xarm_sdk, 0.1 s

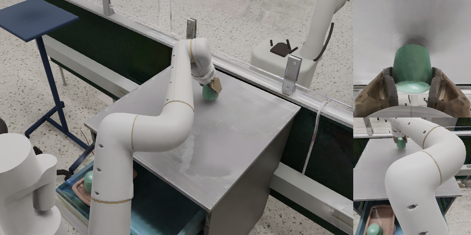R 831 59 66, 49 0 -87, 0 100 -1, 64. Camera -105 -574 914, 56 49 -67, 66 -75 0
arm.set_servo_cartesian([830.6, 58.7, 65.6, -179.5, 29.6, -179.5])
arm.set_gripper_position(303)

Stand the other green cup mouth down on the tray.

arm.set_servo_cartesian([822.4, 57.3, 90.3, -179.6, 30.0, -179.7])
arm.set_gripper_position(111)
